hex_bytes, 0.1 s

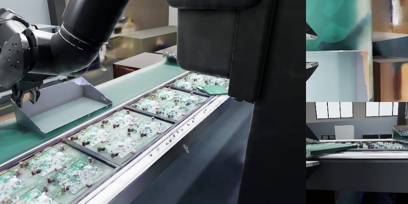R 379 434 1100, -80 21 57, 17 98 -12, 30. L -417 334 769, -30 93 23, 59 0 80, 39. Camera 450, 0 40 92, 100 0 0

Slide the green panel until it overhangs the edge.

7FB80080A800800800BC8800800800800800800A33
